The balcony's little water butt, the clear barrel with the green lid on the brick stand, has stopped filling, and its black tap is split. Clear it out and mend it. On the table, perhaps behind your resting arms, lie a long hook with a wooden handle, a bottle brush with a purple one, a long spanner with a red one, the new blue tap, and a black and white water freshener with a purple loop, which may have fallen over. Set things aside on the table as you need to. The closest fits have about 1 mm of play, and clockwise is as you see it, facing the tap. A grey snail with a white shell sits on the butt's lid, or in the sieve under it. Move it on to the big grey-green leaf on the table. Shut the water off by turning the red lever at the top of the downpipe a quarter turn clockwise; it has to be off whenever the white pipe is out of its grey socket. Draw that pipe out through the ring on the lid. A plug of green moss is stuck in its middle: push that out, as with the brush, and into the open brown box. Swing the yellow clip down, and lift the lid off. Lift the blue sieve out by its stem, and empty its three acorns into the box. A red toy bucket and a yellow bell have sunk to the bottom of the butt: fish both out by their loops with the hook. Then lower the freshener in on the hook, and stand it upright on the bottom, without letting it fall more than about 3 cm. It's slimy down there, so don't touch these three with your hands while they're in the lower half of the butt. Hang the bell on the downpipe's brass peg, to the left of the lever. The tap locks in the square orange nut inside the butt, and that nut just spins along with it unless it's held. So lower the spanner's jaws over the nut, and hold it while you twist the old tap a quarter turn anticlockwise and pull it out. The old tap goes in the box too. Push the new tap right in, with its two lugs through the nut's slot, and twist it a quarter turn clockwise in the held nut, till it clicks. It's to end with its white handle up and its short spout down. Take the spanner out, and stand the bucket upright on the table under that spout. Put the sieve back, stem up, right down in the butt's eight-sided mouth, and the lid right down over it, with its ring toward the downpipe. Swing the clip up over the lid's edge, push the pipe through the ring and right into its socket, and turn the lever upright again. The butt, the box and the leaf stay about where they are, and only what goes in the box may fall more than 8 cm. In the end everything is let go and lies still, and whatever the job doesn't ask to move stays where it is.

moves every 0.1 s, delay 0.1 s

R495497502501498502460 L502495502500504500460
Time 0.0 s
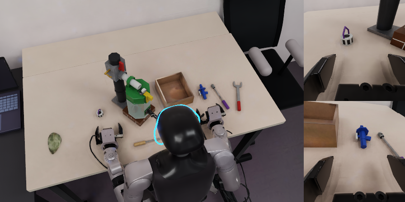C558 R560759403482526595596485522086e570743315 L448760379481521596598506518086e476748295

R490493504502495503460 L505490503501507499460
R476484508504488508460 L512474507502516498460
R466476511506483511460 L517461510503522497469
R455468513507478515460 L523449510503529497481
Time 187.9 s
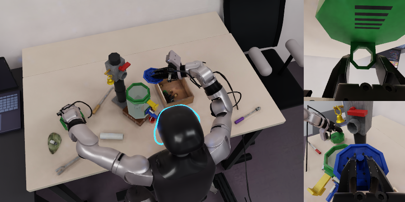C558 R494709409405530506509507599011e562709374 L403748391457571556422501438038e445700331

R467502474505486495490 L498498499
R472504478504489495490 L499498500
R481504485502493497490 L499498500
R487503490501495498490 L499498500
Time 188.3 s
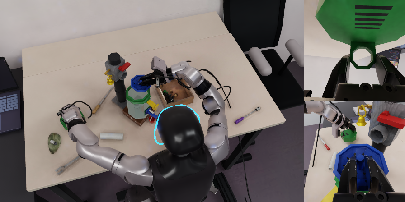C558 R483710400407536493493501600011e556707376 L403748391457571556422501438038e445700331

R493501495 L499498500
R495498496 L499498500
R497497498 L499498500
R497497498 L499498500
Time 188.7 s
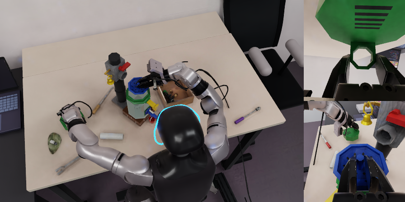C558 R481711398408538491490500600011e554707376 L403748391457571556422501438038e445700331

R497497498 L499498500
R497496498
R497496498
R497497498
R497497498
R497497498
R497497498
R497497498
R497497498
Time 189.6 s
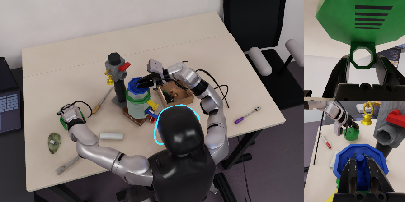C558 R481711398408538491490500599011e554707376 L403747391456571556421501438038e445700331

R498497499
R499498499
R499499500
hold
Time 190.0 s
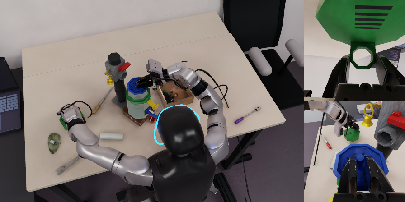C558 R480710398408537490490500599011e554707376 L403747391456571556422500438038e445700331

hold
hold
R499498499
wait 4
R500504500
R500509500
R500515500
R500518500500500501490
R500517500
R500514500
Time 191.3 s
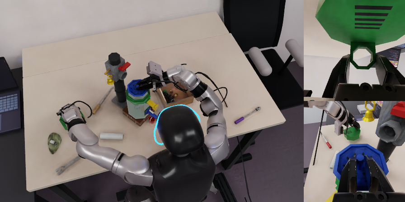C558 R480715398407536490489501599011e554710375 L403747391456571556422500438038e445700331

R500512500
R500512500
R500512499
R500511499
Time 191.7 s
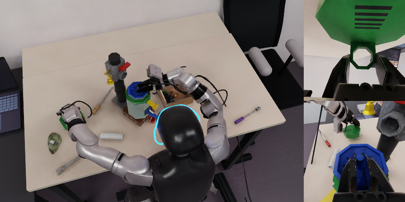C558 R480718398407536490489501599011e555713375 L403747391456571556422500438038e445700331

R500508499
R500505499
R500504499
R500504499
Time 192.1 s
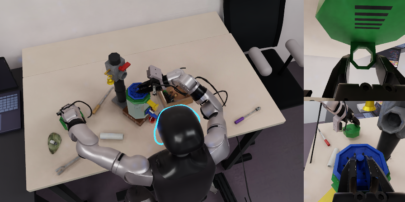C558 R480720398407536490489500599011e555714374 L403747391456571556422500438038e445700331

R500503499
hold
hold
hold
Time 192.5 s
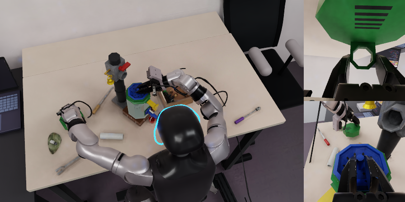C558 R480720398407536490490500599011e555714374 L403747391456571556422500438038e445700331

R500500500499500500514
R500500500500500500514
R500500500500500500511
hold
hold
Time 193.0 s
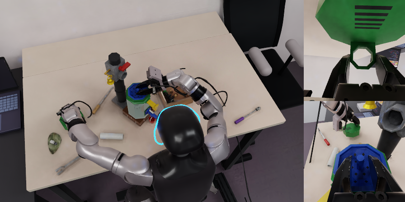C558 R480720398407536490489500599023e555714374 L403747391456571556422500438038e445700331

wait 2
R506496501
R512493502
R520487502
R525482501
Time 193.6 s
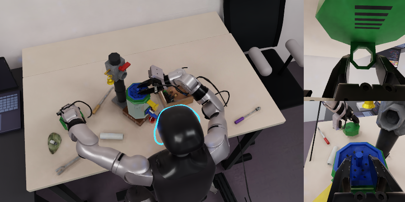C558 R483719398408537491490500599024e557713374 L403747391456571556422500438038e445700331

R529478501
R530476501
R528494496499496499476
R526512492500493497476
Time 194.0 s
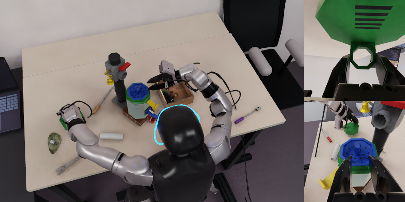C558 R493713399408537490490500599017e564710373 L403747391456571556422500438038e445699331

R526528487501490495490 L506497500498500498490
R529536487502489494500 L512493499497500496490
R526532487503490494500 L528484498492500493490
R522526490503492496500 L543477498489501490490
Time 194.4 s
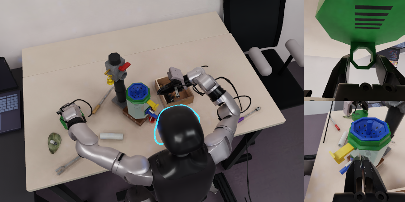C558 R503723395412543480479502598000e570712370 L405745391456573553422499437038e445697331

R515516493502494497500 L559469497487504489490
R510511496502496498500 L565467492486507490490
R506505499 L569464491487510491490
R504503501 L570463492489512492490
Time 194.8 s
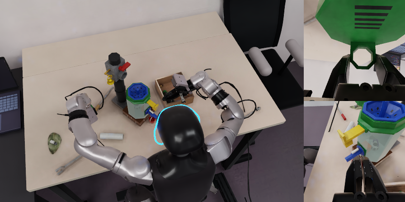C558 R508729392415546475471500596000e573714367 L422732389465583544421498439038e446689330

R502501501 L570462493492511492490
R502501501 L571462494494510491490
R502500501 L571462498497506491490
R502500501 L570463501498502491490
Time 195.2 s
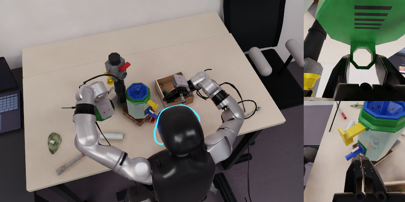C558 R508730392415547475471499596000e574714367 L444716388475588541415500447038e449681330

R502500501 L566467512502493495490
R502500502e503494500 L561471522506486498490
R502500502e504493500 L550480529510481505490
L539487530512478509490
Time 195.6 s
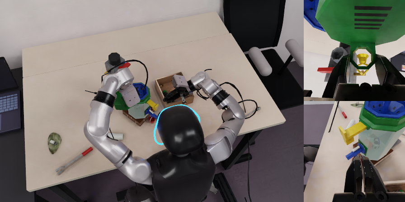C558 R509730392416548474470499596000e574714367 L467704394473586543419504441038e459674336

L522495527512480512490e543488519
R501498502 L509500523511482514490e540492514
R501498503 L500503515507487510490
R501498502 L498506510504491506490
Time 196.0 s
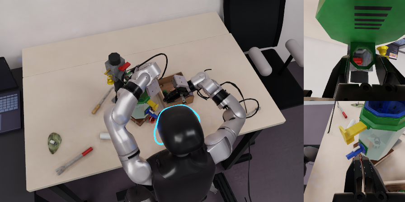C558 R509730392416547474470500596000e575713367 L476702403451574546432501427038e473670343

R501499502 L497502505503495503490
R501499501 L498502503501498502490
R500499501 L498501502
L499501501
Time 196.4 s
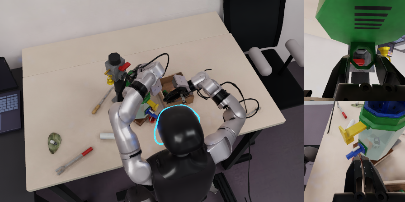C558 R509730392416547474471500596000e575713367 L476703404447572545436501423038e476671345

L499501501
L499501501
L499501501
L499501501
L499501501
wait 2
